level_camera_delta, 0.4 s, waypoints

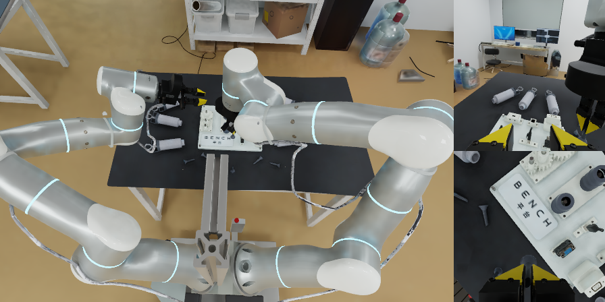R 49 863 584, -1 100 1, 65 0 76, 5. L -77 780 683, 92 36 15, 17 -2 -98, 34. Camera 1034, 2 87 49, 100 -3 0

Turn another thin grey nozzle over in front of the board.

R522571468498472499495 L491493500497485524501
